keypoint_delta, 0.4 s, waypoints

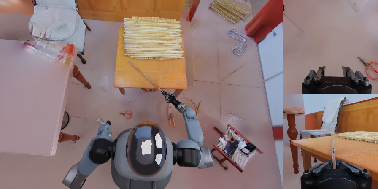R 177 1247 414, -71 10 70, 70 0 71, 8. L -336 1445 161, -20 94 28, 82 1 57, 45. Camera 1706, 0 96 29, 100 0 0

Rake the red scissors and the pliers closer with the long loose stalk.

R499501500505499504493499494 L500500500496500497504500503
